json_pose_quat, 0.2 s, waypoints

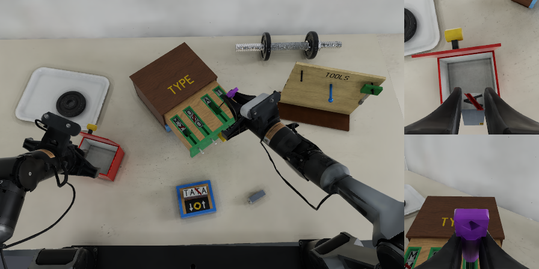R 353 -88 237, 77 59 -24, 60 -80 0, 16. L 239 274 201, 47 -9 -88, -40 -91 -12, 22. Camera -1 -4 865, 38 -2 -92, -3 -100 1
{"right": {"position": [0.353, -0.088, 0.237], "rotation": [0.197, -0.746, -0.250, -0.585], "gripper": 0.016}, "left": {"position": [0.239, 0.274, 0.201], "rotation": [0.007, -0.945, 0.214, -0.248], "gripper": 0.022}}

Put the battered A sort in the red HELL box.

{"right": {"gripper": 0.000}, "left": {"position": [0.258, 0.283, 0.165], "rotation": [-0.017, -0.955, 0.182, -0.232], "gripper": 0.011}}
